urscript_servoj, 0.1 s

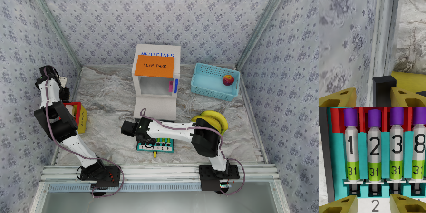R joints 72 116 92 -62 14 75, 164 65 89, 26 -1 -97, -6 -100 -1, 27. L joints 28 110 95 -52 -8 27, 383 550 147, 24 31 -92, 11 -95 -29, 29. Camera -161 -1 978, 50 0 -86, -1 -100 0
servoj([1.2562, 2.0213, 1.6083, -1.0775, 0.2497, 1.3091]) # right
rq_move(180) # right
servoj([0.4864, 1.9233, 1.6552, -0.9135, -0.1375, 0.4787]) # left
rq_move(176) # left

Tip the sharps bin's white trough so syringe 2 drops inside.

servoj([1.2615, 2.0188, 1.6005, -1.0784, 0.2588, 1.3102]) # right
rq_move(177) # right
servoj([0.4241, 1.8340, 1.6386, -0.9699, -0.1862, 0.4352]) # left
rq_move(179) # left
